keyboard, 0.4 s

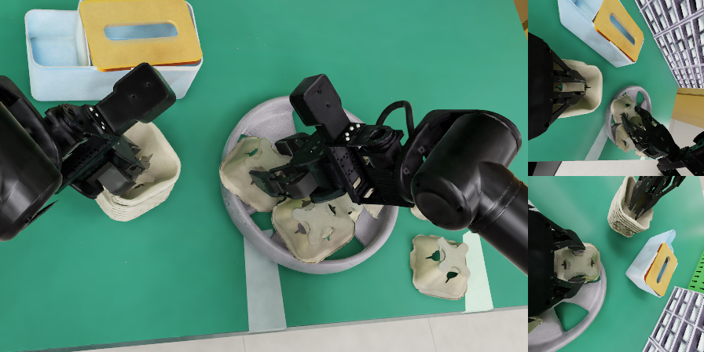R 292 804 427, -42 83 37, 60 -5 80, 59. L 96 785 389, 52 75 39, 61 -1 -79, 17. Camera 887, 30 85 43, 94 -33 0

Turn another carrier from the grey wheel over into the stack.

R> r11 s1 x13 L> r11 s1 x3
